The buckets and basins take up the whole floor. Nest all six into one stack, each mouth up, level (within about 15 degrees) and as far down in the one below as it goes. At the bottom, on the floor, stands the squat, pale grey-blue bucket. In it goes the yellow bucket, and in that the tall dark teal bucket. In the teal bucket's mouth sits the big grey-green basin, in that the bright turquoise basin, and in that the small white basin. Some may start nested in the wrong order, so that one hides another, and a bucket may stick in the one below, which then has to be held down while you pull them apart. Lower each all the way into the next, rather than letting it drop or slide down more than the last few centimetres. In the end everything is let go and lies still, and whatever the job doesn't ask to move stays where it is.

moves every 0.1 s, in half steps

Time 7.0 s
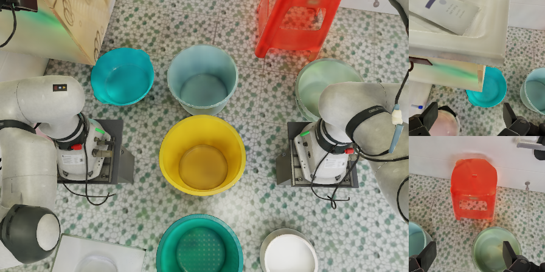C574 R618662403501586551600500499088e603618252 L379665380500587549600502497089e400653238

R481522511494492504466
R465544520486484507466
R440580535477474511469
R432594543475470511478
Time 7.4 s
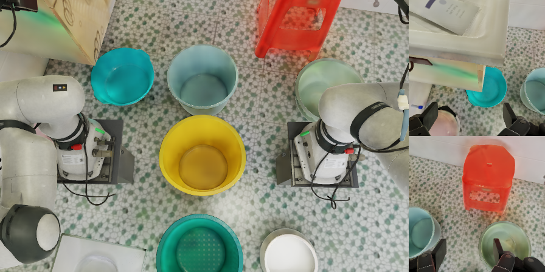C574 R609674407490591540599505513062e609609261 L379665380500587549600502497089e400653238

R424610540477474511488
R428612536480478509500
R428616530482480507500
R428618528482482507500
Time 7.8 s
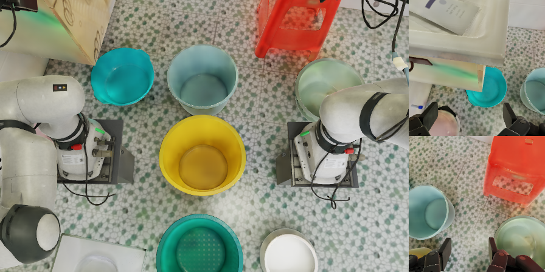C574 R594698413480595523595514527054e614596286 L379665380500587549600502497089e400653238

R428618528484484507500
R430618528486484505500
R430618528488486505500
R430620528488488503500
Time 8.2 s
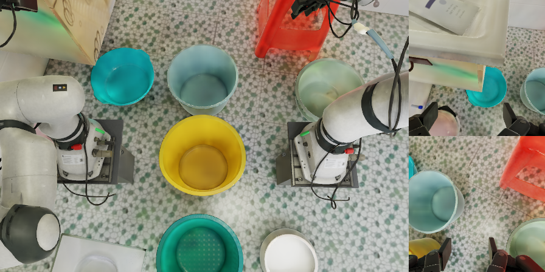C574 R579723417475596509591520536054e608590317 L379665380500587549600502497089e400653238

R430620528488488503500
R428620528488488503500
R426620528490490503500
R426618528490490503500
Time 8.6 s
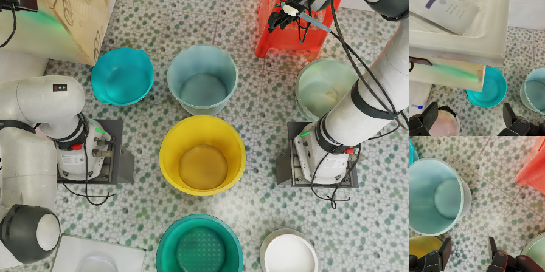C574 R564749421474596498588525542054e587598345 L379665380500587549600502497089e400653238

R427618524490490503500
R427618526490492503500
R427620526492492502500
R425620526492492502500
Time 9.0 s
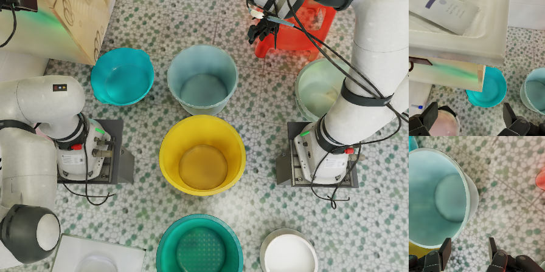C574 R549773425473596489584529546054e572615365 L379665380500587549600502497089e400653238

R427618524494494502500
R431616522494494502500
R449592513
R464574506
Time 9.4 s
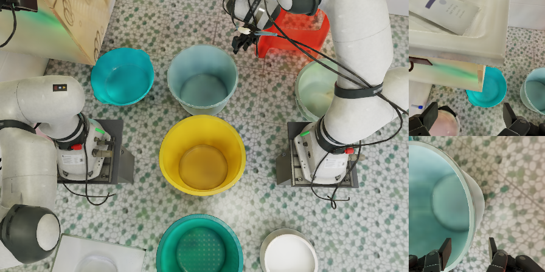C574 R537795428474595485582530548054e564634376 L379665380500587549600502497089e400653238

R486532503
R494508504
R500494504
hold
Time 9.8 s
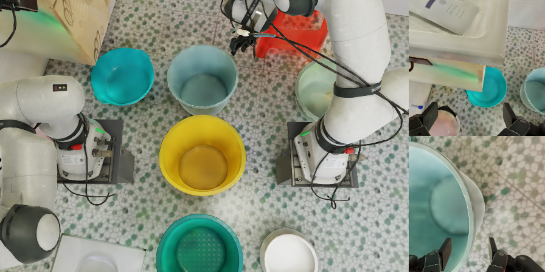C574 R536798429473595485582531548054e563637377 L379665380500587549600502497089e400653238

hold
hold
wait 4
R494516500498498500500
R488532501
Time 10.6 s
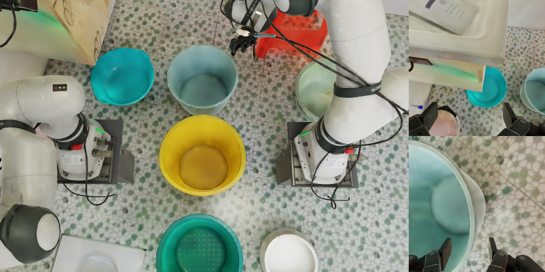C574 R535799428473595484582531548054e563639378 L379665380500587549600502497089e400653238

R482558503
R478572501
R476580497
R476580495
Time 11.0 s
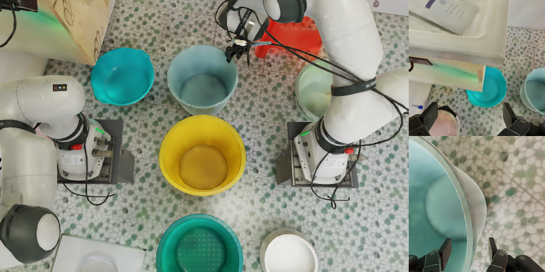C574 R531813427474595484582531548054e561650381 L379665380500587549600502497089e400653238

R482562495
R486544497
R492522502
R494518502
